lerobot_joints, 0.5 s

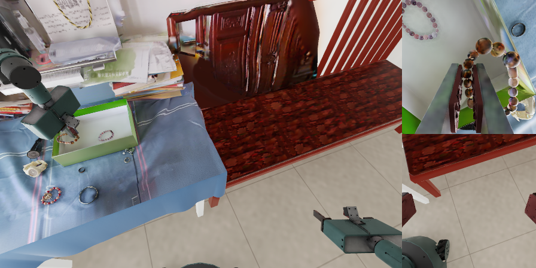R joints 68 -84 70 131 -19 -60 -158, 352 -408 30, 63 3 -77, 2 -100 -2, 86. L joints -20 48 20 -85 -96 77 63, 600 440 117, 0 3 -100, -97 24 1, 7. Base. Camera 211 0 653, 58 0 -81, 0 -100 0
{"right_j1.pos": 68.0, "right_j2.pos": -83.6, "right_j3.pos": 69.5, "right_j4.pos": 130.8, "right_j5.pos": -18.9, "right_j6.pos": -59.9, "right_j7.pos": -158.1, "right_grip.pos": 100, "left_j1.pos": -19.7, "left_j2.pos": 48.1, "left_j3.pos": 20.4, "left_j4.pos": -84.6, "left_j5.pos": -96.5, "left_j6.pos": 76.8, "left_j7.pos": 62.9, "left_grip.pos": 8, "forward.pos": 0.0, "left.pos": 0.0, "turn_left.pos": 0.0}

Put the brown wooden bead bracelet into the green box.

{"right_j1.pos": 68.0, "right_j2.pos": -83.6, "right_j3.pos": 69.5, "right_j4.pos": 130.8, "right_j5.pos": -18.9, "right_j6.pos": -59.9, "right_j7.pos": -158.1, "right_grip.pos": 100, "left_j1.pos": -17.0, "left_j2.pos": 55.5, "left_j3.pos": 18.4, "left_j4.pos": -72.5, "left_j5.pos": -98.6, "left_j6.pos": 77.0, "left_j7.pos": 51.8, "left_grip.pos": 0, "forward.pos": 0.0, "left.pos": 0.0, "turn_left.pos": 0.0}
